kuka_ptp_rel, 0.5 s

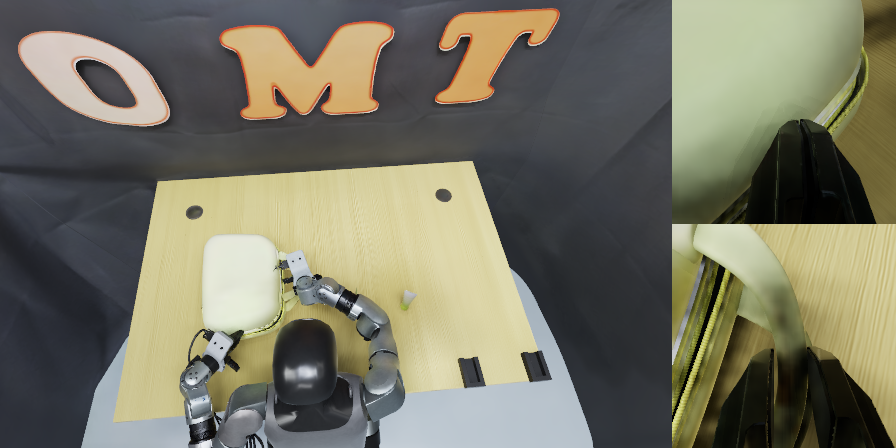R joints -79 -14 47 20 91 43 -54, 376 50 98, 67 21 -71, 31 -95 1, 15. L joints 25 29 41 -43 -23 27 -58, 192 207 119, 74 -52 -43, -62 -78 -12, 0. Camera -84 -29 1156, 50 -3 -86, -5 -100 1

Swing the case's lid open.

R: PTP_REL {A1 0.44, A2 -3.04, A3 -0.64, A4 -0.33, A5 0.00, A6 0.86, A7 2.11}
R: GRIP(0.0)
L: PTP_REL {A1 -2.50, A2 0.96, A3 -4.12, A4 -1.00, A5 1.92, A6 0.51, A7 1.93}
